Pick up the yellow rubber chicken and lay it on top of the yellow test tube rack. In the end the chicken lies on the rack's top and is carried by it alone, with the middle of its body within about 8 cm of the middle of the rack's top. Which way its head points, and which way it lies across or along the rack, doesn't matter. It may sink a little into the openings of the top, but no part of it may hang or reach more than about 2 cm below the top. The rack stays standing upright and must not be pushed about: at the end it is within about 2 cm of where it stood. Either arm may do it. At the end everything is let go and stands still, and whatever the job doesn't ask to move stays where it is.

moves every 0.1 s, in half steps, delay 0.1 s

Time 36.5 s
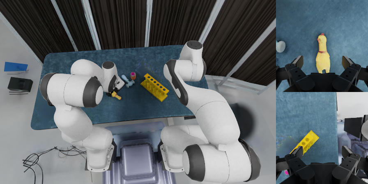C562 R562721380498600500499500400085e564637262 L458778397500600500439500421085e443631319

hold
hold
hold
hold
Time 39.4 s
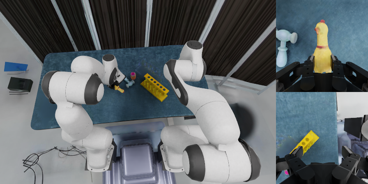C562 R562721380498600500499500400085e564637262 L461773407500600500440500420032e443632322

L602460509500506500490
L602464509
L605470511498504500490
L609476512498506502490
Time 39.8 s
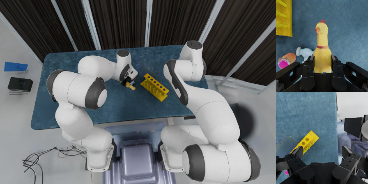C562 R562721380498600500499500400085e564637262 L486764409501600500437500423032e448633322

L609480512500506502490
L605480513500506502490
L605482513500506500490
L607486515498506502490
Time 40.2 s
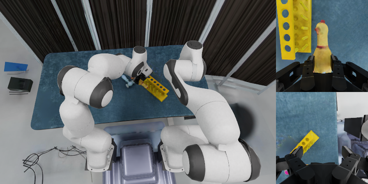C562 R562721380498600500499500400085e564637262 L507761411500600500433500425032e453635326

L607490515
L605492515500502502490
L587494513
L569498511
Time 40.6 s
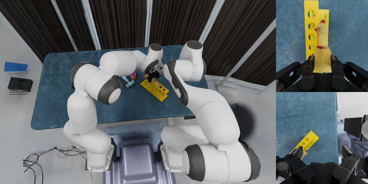C562 R562721380498600500499500400085e564637262 L529759413500600500431500427032e461640333

L541500507
L526500505
L508498503
L500496502
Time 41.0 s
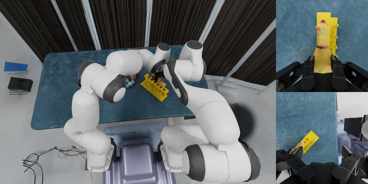C562 R562721380498600500499500400085e564637262 L538759414500600500431500427032e465643336

hold
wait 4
L496508500500502500490
L496518498
L496534498500504500490
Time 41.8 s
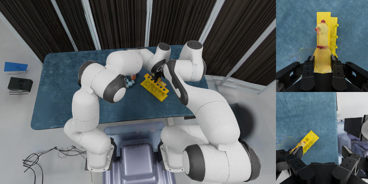C562 R562721380498600500499500400085e564637262 L538760414500600500431499428032e465644337

L498542500
L500538502
L500530504
L500516502
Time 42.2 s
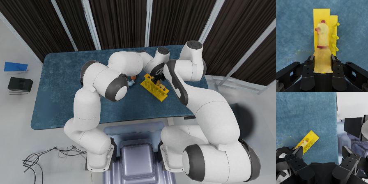C562 R562721380498600500499500400085e564637262 L537767414500600499430499429032e466646339

L500512502
L500506502
hold
hold
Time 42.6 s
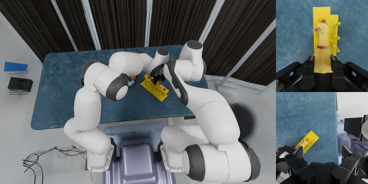C562 R562721380498600500499500400085e564637262 L537769414500600499430499429031e467646340

hold
L502500500500500500540
L502500500500500500540
L502498500500500500540
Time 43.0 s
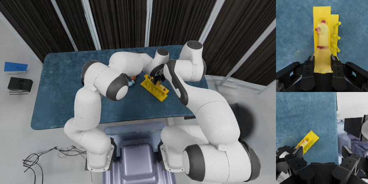C562 R562721380498600500499500400085e564637262 L537769414500600500430499429036e467646340

L500496500500500500540
L500486500500500500537
L498474500500500500529
L498448498500500500521
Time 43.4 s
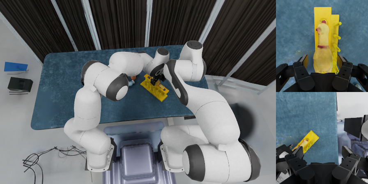C562 R562721380498600500499500400085e564637262 L538768414500600500430500429069e466646339

L499430496498500500512
L499420496
L498420498
L498440498
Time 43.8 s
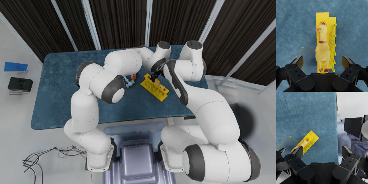C562 R562721380498600500499500400085e564637262 L537754414500600500430500428085e464642335

L500456496
L500482496
L500494496
hold
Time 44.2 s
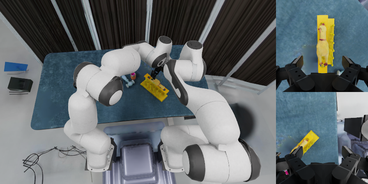C562 R562721380498600500499500400085e564637262 L537746414500600500430500428085e462640332

hold
hold
hold
hold
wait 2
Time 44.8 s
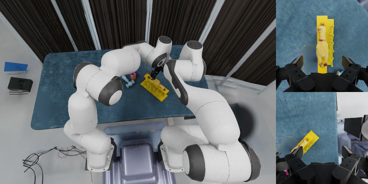C562 R562721380498600500499500400085e564637262 L537746414500600499430500429085e462640332

hold
hold
hold
hold
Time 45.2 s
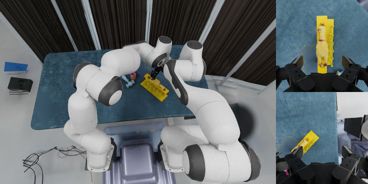C562 R562721380498600500499500400085e564637262 L537746414500600499430499429085e462640332

hold
hold
hold
hold
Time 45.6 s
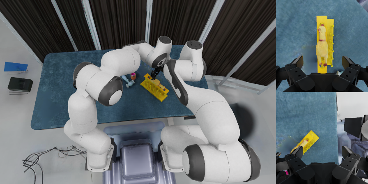C562 R562721380498600500499500400085e564637262 L537746414500600499430499429085e462640332

done
